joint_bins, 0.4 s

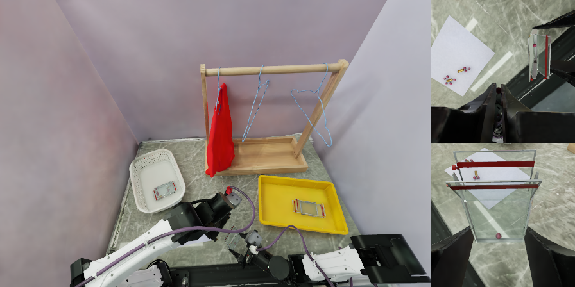R joints 88 78 12 52 36 8, 107 10 108, 62 76 -19, 78 -63 2, 66. L joints -60 71 73 -64 -7 -13, 138 86 216, 32 -33 -89, -71 -70 0, 6. Camera -53 73 893, 66 -1 -75, -5 -100 -3

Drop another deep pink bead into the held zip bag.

128 128 128 128 128 128 158 105 137 129 137 111 105 0
